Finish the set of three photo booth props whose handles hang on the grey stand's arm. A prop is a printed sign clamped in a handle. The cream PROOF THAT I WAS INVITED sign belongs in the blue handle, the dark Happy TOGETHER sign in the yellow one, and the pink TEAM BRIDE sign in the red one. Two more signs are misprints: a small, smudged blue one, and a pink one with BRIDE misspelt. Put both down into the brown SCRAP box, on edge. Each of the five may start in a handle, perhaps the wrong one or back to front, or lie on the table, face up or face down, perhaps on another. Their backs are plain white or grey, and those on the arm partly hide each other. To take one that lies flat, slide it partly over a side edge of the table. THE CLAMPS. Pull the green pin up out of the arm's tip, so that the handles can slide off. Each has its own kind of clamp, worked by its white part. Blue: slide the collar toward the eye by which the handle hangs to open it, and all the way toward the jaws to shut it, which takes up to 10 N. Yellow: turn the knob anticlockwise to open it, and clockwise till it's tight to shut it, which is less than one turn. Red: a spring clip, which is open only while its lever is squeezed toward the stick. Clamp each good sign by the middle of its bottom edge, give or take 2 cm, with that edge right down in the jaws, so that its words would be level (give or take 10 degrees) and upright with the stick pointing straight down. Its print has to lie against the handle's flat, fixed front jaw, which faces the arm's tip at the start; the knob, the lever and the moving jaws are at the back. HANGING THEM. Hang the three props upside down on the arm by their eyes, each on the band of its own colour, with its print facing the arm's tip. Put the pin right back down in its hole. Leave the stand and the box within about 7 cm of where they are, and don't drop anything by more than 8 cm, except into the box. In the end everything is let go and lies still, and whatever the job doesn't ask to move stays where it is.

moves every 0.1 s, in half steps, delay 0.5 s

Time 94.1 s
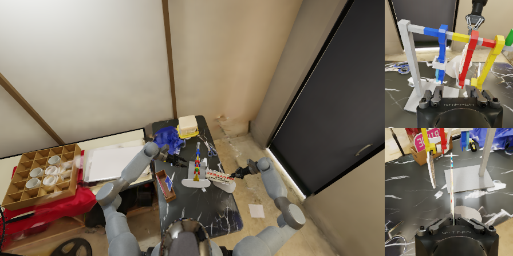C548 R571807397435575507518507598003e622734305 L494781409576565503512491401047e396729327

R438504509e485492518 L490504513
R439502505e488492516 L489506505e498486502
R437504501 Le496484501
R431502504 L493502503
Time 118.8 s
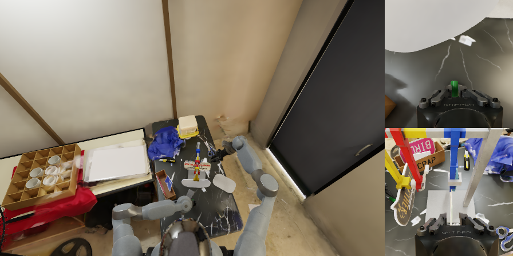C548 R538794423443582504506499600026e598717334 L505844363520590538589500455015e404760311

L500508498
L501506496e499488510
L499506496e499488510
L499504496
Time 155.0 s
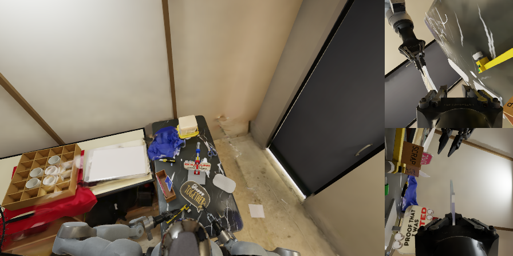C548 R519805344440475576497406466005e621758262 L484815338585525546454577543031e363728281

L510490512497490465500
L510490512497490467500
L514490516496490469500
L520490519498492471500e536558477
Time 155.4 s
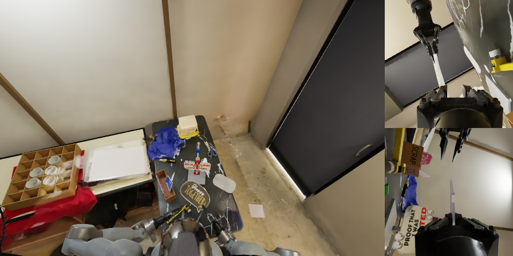C548 R519805344440475576497406466005e621758262 L486811340585503552474588538031e368739281

L533488527498496484500e529544484
L534490533
L532486533
L529486524
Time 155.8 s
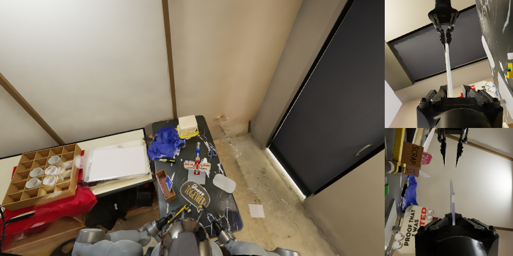C548 R519805344440475576497406466005e621758262 L488808342579483559495594535031e374751279

L523490520
L520492515e509514491
L516494512e508514487
L511496510
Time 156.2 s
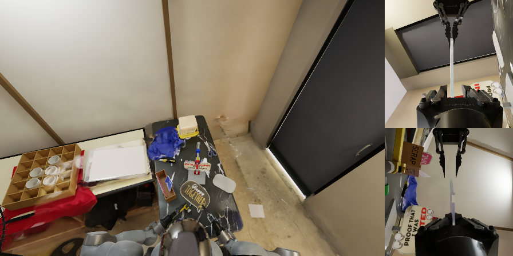C548 R519805344440475576497406466005e621758262 L494806347576476561503594533031e379758277

L511496510
L511496508
L511494510
L511494510
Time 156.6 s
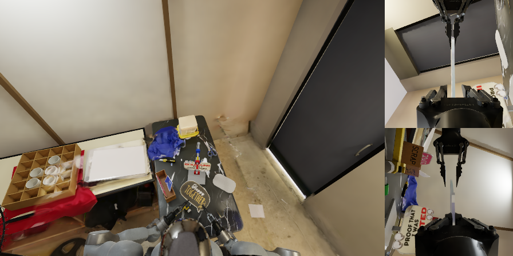C548 R519805344440475576497406466005e621758262 L499804351576476561503594534031e381760278

L509496507e506510489
L506496503500500498469e504508486
L500500502500498498469
L500500502500498500479
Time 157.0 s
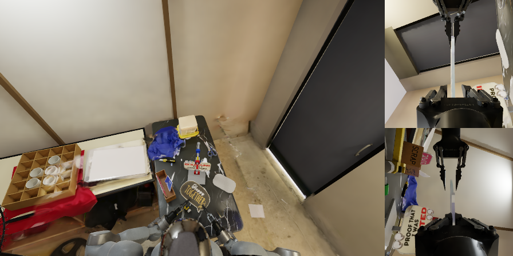C548 R519805344440475576497406466005e621758262 L500804352576476561503594533031e382761278

L500502502500498500495
L500502502498500500495
L500502502500500500495
hold
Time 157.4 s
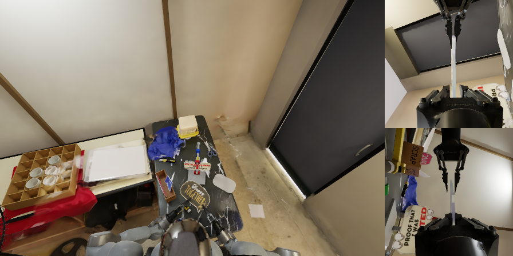C548 R519805344440475576497406466005e621758262 L502803353576475561503594534013e382762277

hold
hold
hold
R500500500500500500526
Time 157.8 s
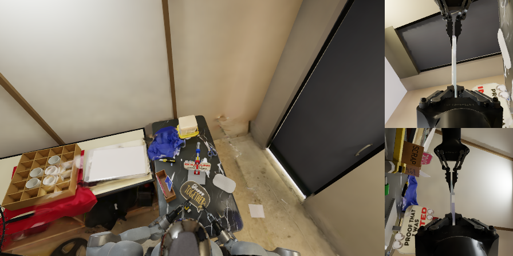C548 R519806344440475576497406466005e621758262 L502803353575475561504594534006e383762277

R500500500500500500526
R500500500500500500521
R500502500500500500506 L502496498
L502496498
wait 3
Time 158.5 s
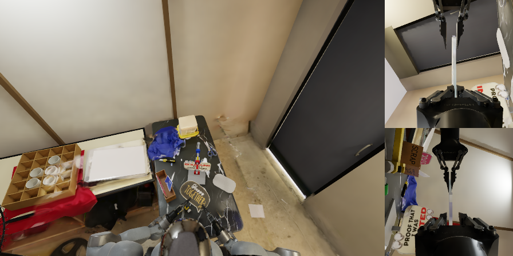C548 R519805344440474576497406466027e621758262 L502804353575476561503594534006e383763277

hold
R519508479
R537516455498500500500
R548526444
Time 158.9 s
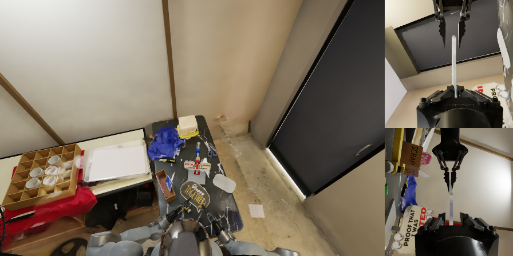C548 R519805344440474576497406466030e622758261 L502803353575475561503594534006e383763277

R532516462484494498500e525464465
R517508480472490498500e534448475
R509488495469492502500 L473500494504502515495
R500486498467490501500 L445498486510504530495
R496482499465488501500 L429498486513504536495e435426473
R495482503465488501500 L440494483511504534495e444430468
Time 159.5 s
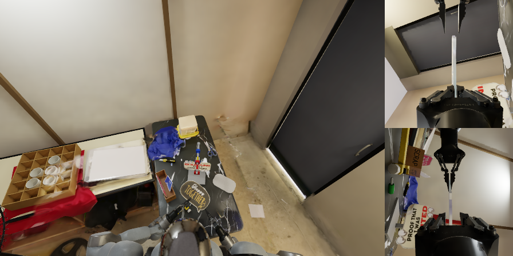C548 R525808336439477575497405468030e624754258 L502803353575475561503594534006e382762277

R491480505465488501500 L449492487512506532495
R491480507465488501500 L459492488514510532495
R493478509465488501500 L471492492514512530495
R492478511465488501500 L477496493514512530495
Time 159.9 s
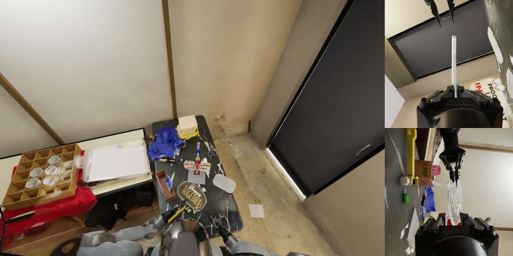C548 R527809334433495574498400492030e631743256 L494804352579484559490592539006e376754276

R492478511465488501500 L485496494514514528495
R490478511465488501500 L487496494514516528495
R490478513466490499500 L488496496514516528495
R490476513468490499500 L488496496514516528495
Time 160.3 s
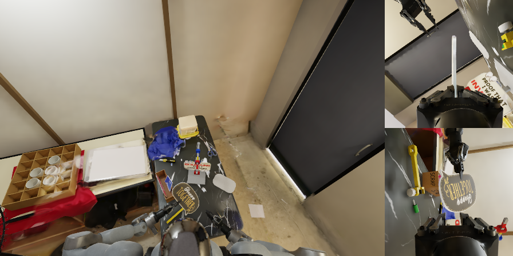C548 R526808335427515567498402519030e637730259 L484803349585499553471582549006e366741273

R488474514468488499500 L492494497514518528495
R490476517466490499500 L494494499516518529495
R489470521468492499500 L498492502516518529495e493480491
R487470518468490497500 L498494500514518528495
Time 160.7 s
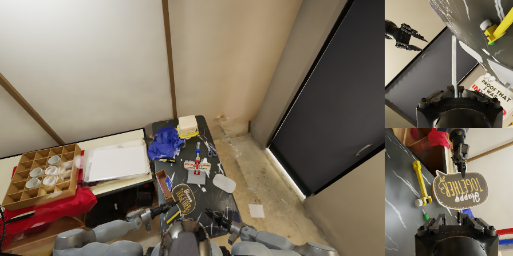C548 R524806336422532554495411546030e639720261 L481803348589512544460569561006e362731272

R483468522468492497500 L500492502516518527495
R482466528468494495500 L500494502516518527495
R482466530467494493500e486556530 L500492502514518528495
R479460533467494493500e480566542 L500492502514518528495
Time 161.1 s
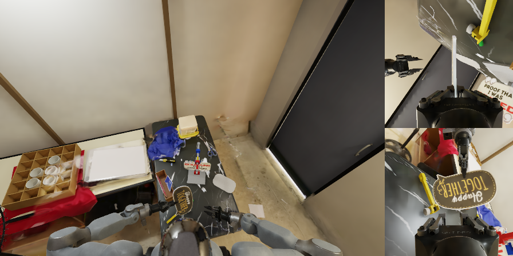C548 R522803337419545537491427568030e640717263 L479802347590528534456552573006e360724272

R474454539469498492500 L502490502516520527495
R472450542469500490500 L500492500516520527495
R465442544467500487500 L502492500516518527495
R465440546468500485500 L504492499514518526495
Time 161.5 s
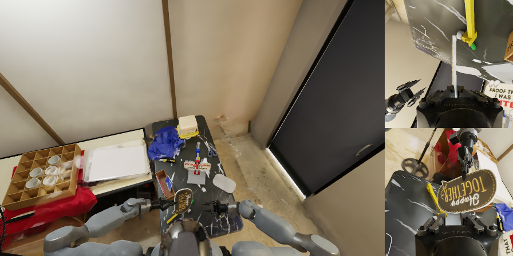C548 R519798339419556518484449584030e638722267 L479802347587543525458534584006e359721272

R463438547468500485500 L504492499514520526495
R463442545468502485500 L504492499516520529495
R475462531483502493500 L504494499508512515495
R474502510 L508492497
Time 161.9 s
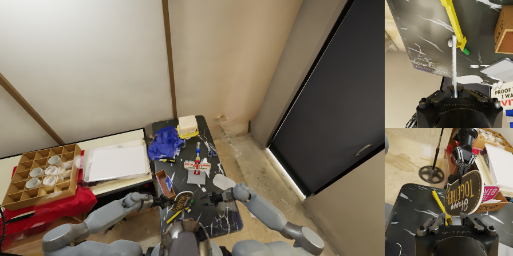C548 R514791345424565500479474594030e632734280 L478802347579558519466516593006e359719273

R469534493e492500515
R464540487e490500517
R471532490
R475524492
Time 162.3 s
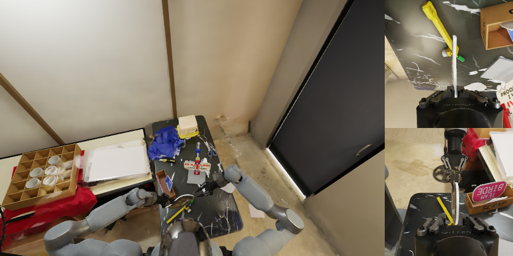C548 R508780352431571485478498597030e622739300 L478801347569571516476500597006e360720276

R486514496
R490512497
R488514498e497494510
R487514494e497492510
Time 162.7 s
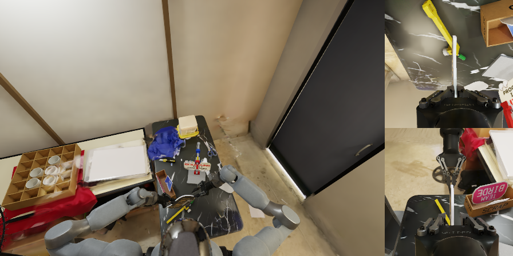C548 R502785352431571485478499598030e620740304 L479800347569571516478500597006e360720277

R490510497
R490508499
R490508499
R492508497
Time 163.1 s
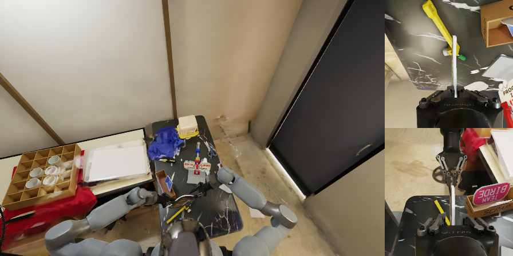C548 R498788351431570485478499598030e618741305 L479800347569571516477500597006e360720277

R492510497
R496506499500500500471
R498502500498500500471e501492506
R500500500500500500481e501492504
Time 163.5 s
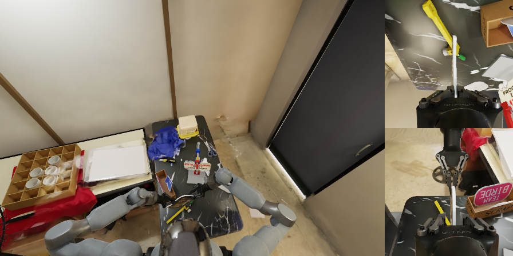C548 R496790351431570485478499597030e618741306 L479800347569571516477500597006e360720277

hold
hold
hold
hold
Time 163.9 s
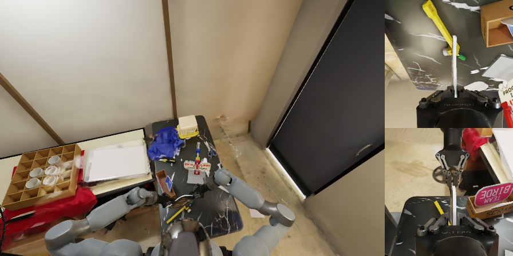C548 R495791350431570484478500598013e617741306 L479800346569571515478501597006e360720277

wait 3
L498500500502500500529
L498500500502500500529
L500502498500500500523
L503500494498500500507
L503500496
hold
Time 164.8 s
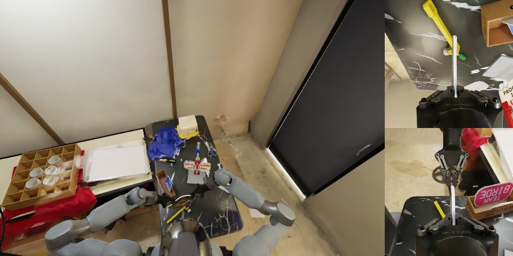C548 R495791350431570485478499598005e617741307 L479800347569571516477500597008e360720277

hold
hold
hold
R525500506 L486484496
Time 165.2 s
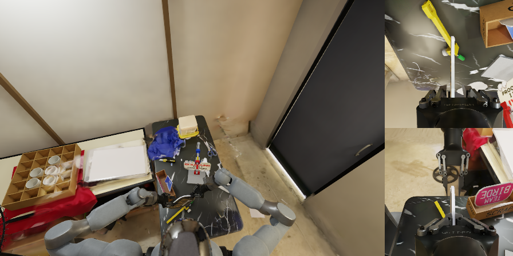C548 R495791350431570484477499597005e618740307 L478801347568571516477500597033e360720276

R551500511502498500496 L471470492
R569496514516494502496 L464472495502498502500
R569492510529490506496 L471482492501496504500
R563490499533488507496 L484506488501490510500
R555488494533488507496 L490524486500486514500
R542484490533488507496 L497536475498484516500
R532486486533488507496 L497544477497482518500
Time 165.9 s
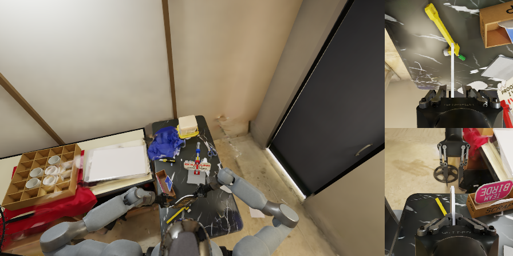C548 R501791351430570485476497597005e621738303 L475797346568571516477500597033e359717274

R521484481533486507496 L504546474498484516500
R517482480533486507496 L504546474500484516500
R511480479533486507496e520478446 L502546474499484518500
R509482477533486507496e518476448 L502544474497484518500
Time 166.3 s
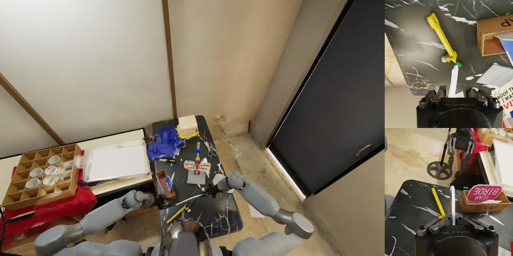C548 R513789352427569496469472591005e630732292 L471800344561577522469498595033e358714271

R505480477533486507496 L501546476497482518500
R506482475531486507496 L501546478498482516500
R504480474533486507496 L501546476498484516500
R505482477533486507496 L497546479499484518500
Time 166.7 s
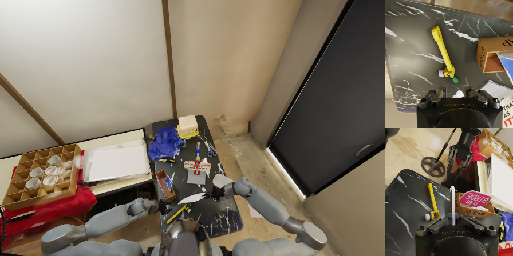C548 R518785350424564506462449577005e635726281 L470809340546584529457493590033e359719274

R503490482518492503496 L498528486498492512500
R502492484514494502496 L497524490499494510500e520512541
R502486488521492505496 L492528497502488512500e526520544
R504488484520490505496 L498532488500490512500
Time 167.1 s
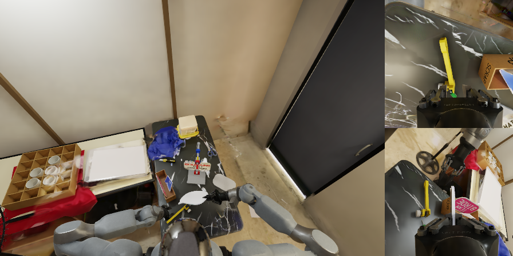C548 R519781346419558513459429558005e639720271 L470819336531589533446488583033e363727281

R502496488510494501496 L497518493499494508500
R499500494 L497516495499496506500
L496516499501494506500e517496537
L497516495499494506500e520492543
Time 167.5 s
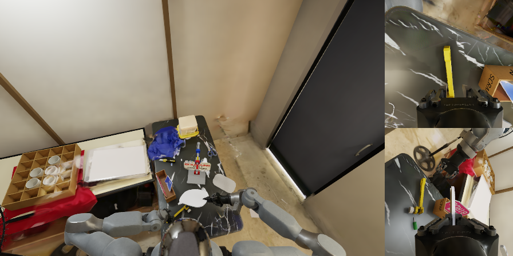C548 R519778343416552517458419542005e640714266 L470825333520592535440483579033e367731291

L494512499501496506500
L494512499501496506500
L497514495499496506500e520494533
L496514497499496504500e521488539
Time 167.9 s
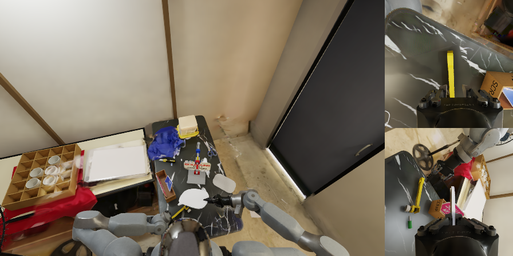C548 R520777342415550518458416535005e640711264 L470829331514593535438480576033e372735296

L495510503
L494506501
L496502501e507496511
L496500501e507496511
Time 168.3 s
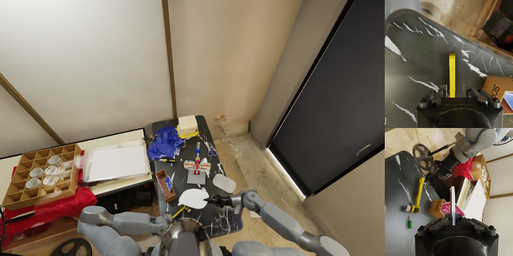C548 R520777342415550518458416535005e640711264 L469831330509593535436478573033e375735302

hold
hold
hold
L504522513
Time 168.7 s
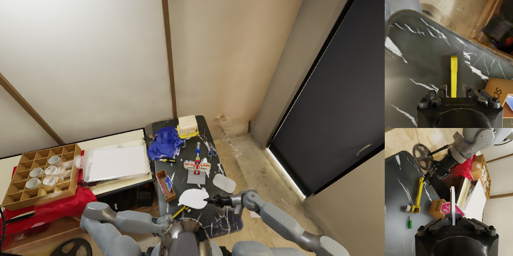C548 R520777342415550518458416535005e640711264 L469833330508593535435478573033e377734306

L509540520
L507546519e530506533
L504538515e527496534
L502522514
L499518510
